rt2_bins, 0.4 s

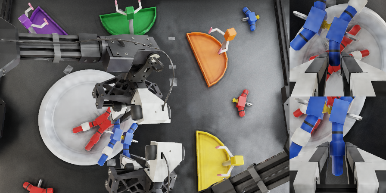R -98 41 71, 59 41 -70, 4 -88 -48, 19. L -10 66 89, -47 35 -81, -15 87 47, 14. Camera -160 2 802, 28 0 -96, 0 -100 0

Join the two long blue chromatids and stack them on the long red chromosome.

0 129 132 131 128 128 128 255 128 128 128 128 128 128 255
